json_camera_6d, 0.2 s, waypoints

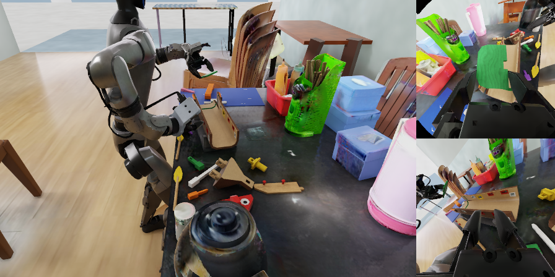R -29 -59 794, 66 -22 72, 55 79 -27, 23. L -8 -261 1037, 54 71 -45, -84 45 -31, 56. Camera 519, 0 -84 -54
{"right": {"position": [-0.029, -0.059, 0.794], "rotation": [0.514, -0.573, -0.639, 0.552, 0.791, -0.266], "gripper": 0.023}, "left": {"position": [-0.008, -0.261, 1.037], "rotation": [0.014, -0.545, -0.838, -0.840, 0.448, -0.305], "gripper": 0.056}}

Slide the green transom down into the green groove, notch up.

{"right": {"position": [-0.023, -0.093, 0.815], "rotation": [0.506, -0.472, -0.722, 0.535, 0.828, -0.166], "gripper": 0.022}, "left": {"position": [0.013, -0.260, 0.999], "rotation": [-0.075, -0.560, -0.825, -0.851, 0.467, -0.239], "gripper": 0.015}}
